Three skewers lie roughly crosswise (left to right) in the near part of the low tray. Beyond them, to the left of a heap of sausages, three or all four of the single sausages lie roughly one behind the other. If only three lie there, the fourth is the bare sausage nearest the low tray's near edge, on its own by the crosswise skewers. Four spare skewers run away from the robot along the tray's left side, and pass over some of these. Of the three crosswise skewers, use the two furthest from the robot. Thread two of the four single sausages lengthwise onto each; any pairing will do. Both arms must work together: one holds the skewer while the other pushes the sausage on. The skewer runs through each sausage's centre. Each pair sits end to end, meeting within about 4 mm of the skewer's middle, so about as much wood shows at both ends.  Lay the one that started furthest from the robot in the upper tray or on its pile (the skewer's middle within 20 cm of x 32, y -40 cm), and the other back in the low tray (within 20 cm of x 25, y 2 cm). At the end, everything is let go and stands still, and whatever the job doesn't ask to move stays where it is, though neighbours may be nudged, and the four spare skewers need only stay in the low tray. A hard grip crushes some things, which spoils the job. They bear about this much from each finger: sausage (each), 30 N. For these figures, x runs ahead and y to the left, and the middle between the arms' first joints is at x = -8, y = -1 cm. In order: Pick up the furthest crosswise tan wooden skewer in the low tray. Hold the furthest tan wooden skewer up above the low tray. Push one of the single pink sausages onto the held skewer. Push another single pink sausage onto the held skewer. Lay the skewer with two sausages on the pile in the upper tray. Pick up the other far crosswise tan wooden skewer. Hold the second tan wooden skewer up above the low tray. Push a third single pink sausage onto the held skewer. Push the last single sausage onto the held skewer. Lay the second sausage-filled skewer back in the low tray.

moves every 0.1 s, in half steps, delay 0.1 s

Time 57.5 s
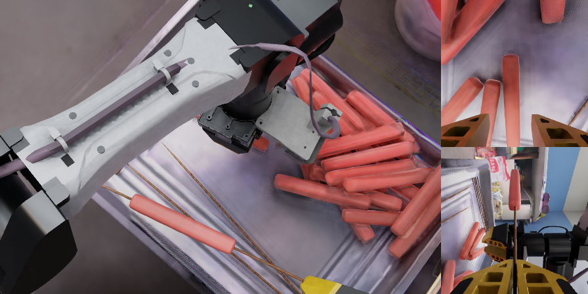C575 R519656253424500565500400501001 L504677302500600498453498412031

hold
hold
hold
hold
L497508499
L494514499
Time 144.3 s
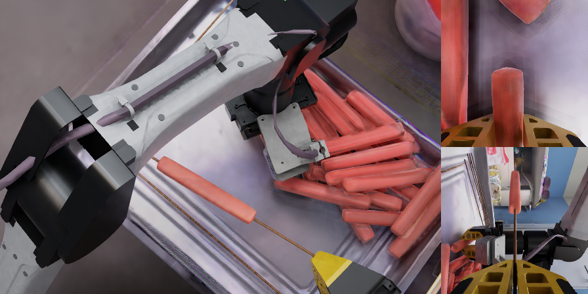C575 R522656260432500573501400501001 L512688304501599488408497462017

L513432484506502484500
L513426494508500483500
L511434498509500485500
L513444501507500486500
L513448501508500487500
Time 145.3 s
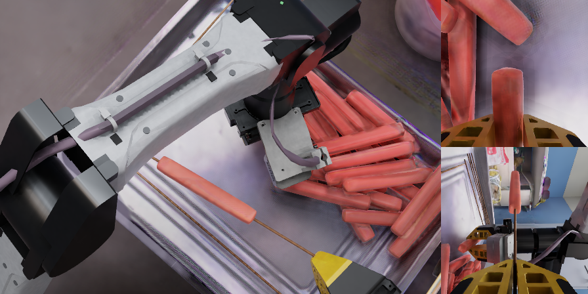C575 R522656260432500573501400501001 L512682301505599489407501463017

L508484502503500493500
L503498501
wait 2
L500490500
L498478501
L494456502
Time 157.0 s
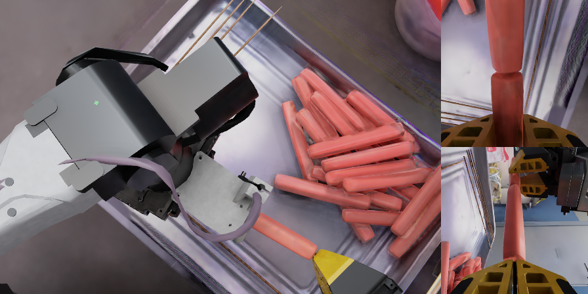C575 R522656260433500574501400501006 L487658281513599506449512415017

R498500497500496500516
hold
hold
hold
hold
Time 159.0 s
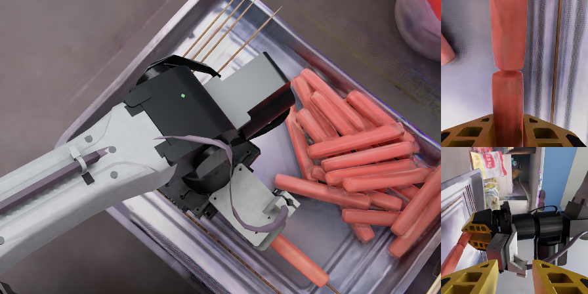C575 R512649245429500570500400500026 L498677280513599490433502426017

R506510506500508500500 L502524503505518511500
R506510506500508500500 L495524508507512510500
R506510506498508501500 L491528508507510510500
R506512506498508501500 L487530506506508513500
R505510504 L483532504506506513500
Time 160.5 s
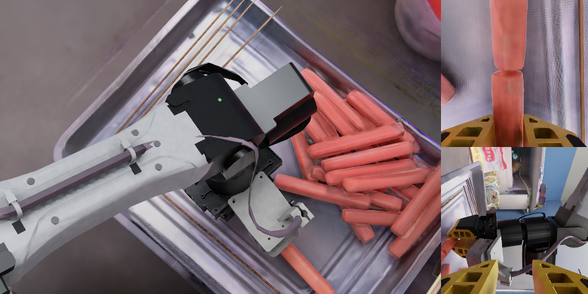C575 R513651246432500573500400500026 L503684279514598487425502433017

L469524501505502516514
L473520503505502516508
L477514505506502513500
L487508509505502508500
L489504505504500507500
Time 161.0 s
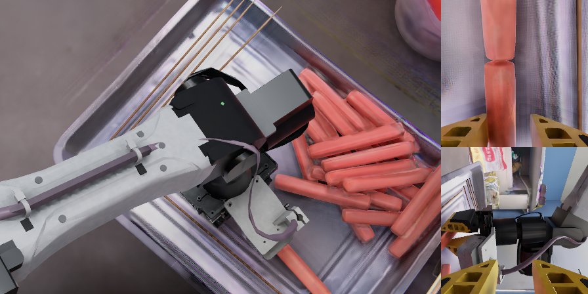C575 R513651246432500573500400500026 L501686279509599488425499434030

L494502502
L496502501
hold
hold
L499494498
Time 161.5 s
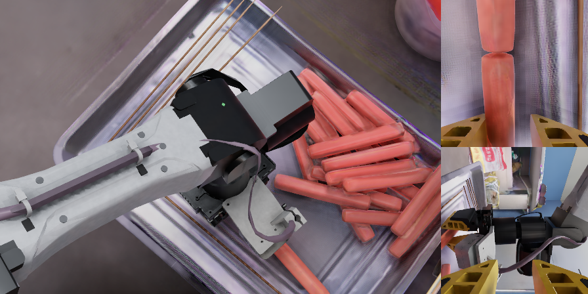C575 R513651246432500573500400500026 L500687280507599490425499434030

L499486498
L498466504499500498500
L500448514500500493500
L493430540502500484505
L485418562501500476505
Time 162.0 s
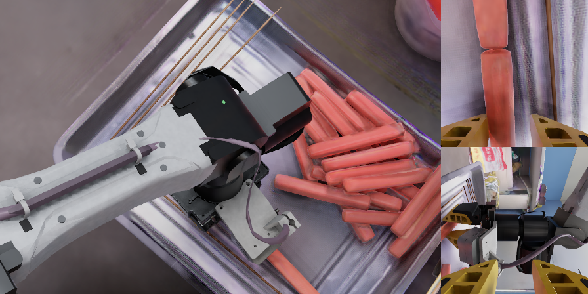C575 R513651246432500573500400500026 L496685278502599486425492435031

L476416573500500471507
L476416573501504466505
L479420564501506466500
L478422562501508466506
L479424564503508467506
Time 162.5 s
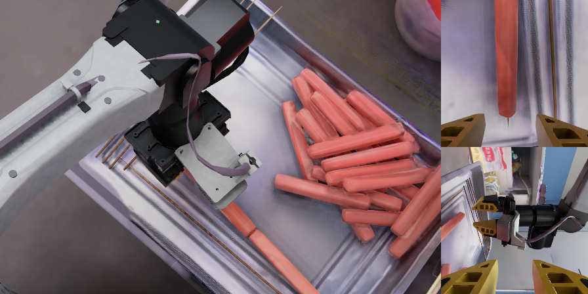C575 R513651246432500573500400500026 L487676291509598481427493432040

L479428564504508466500
L483440559504508469505
L488452548503508475505
L494460542502506477500
L498464537501504480500
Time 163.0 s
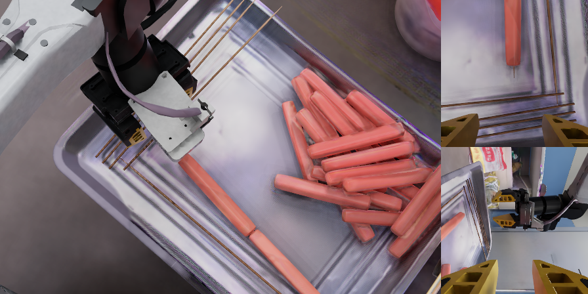C575 R513651246432500573500400500026 L479667300519596479425500434048

L500466533502502482500
L502468529504502483500
L503470527504502483500
L502470525506500484500
L502472525505500485500
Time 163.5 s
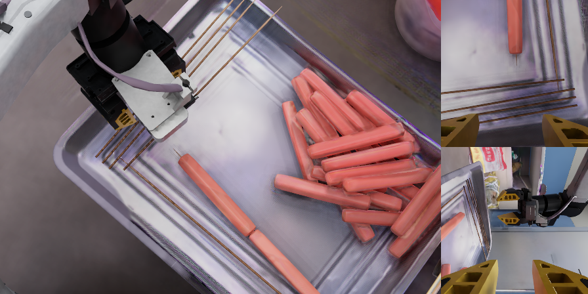C575 R513651246432500573500400500026 L477664304523595477424502435048

L502470525505500485500
L504474524505500485500
L506478520506498487500
L508478516504498488500
L509478513505498490500
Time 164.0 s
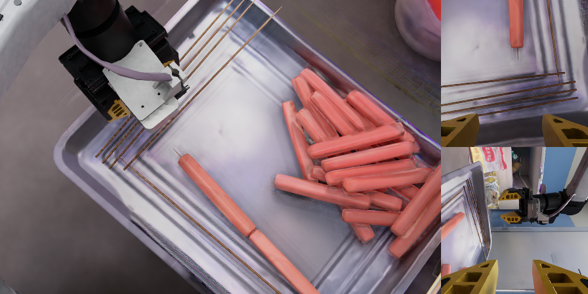C575 R513651246432500573500400500026 L475663306525594476424504436048

L510480515505498490500
L509480513505498490500
L508484512503498491500
L504490507503498493500
L504494502
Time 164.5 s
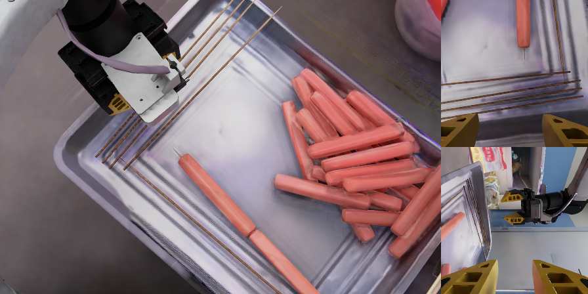C575 R513651246432500573500400500026 L476661307528593478424507435048

hold
hold
hold
hold
hold
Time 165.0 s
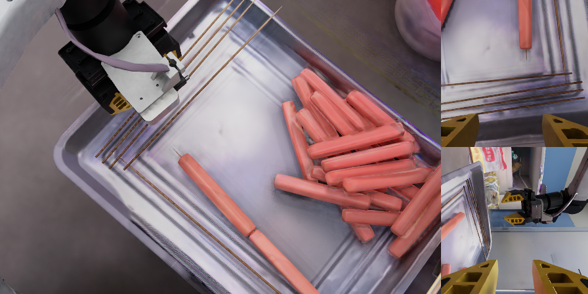C575 R513651246432500573500400500026 L477661307529593478425508435048

hold
hold
hold
hold
hold
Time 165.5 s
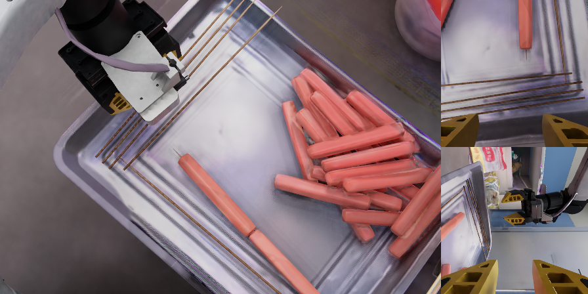C575 R513651246432500573500400500026 L477661307529593478425508435048

hold
hold
hold
hold
hold
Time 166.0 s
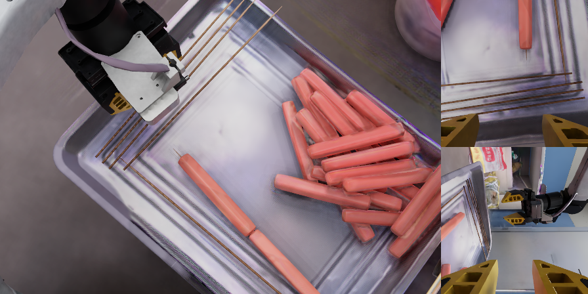C575 R513651246432500573500400500026 L477661307529593478425508435048

done
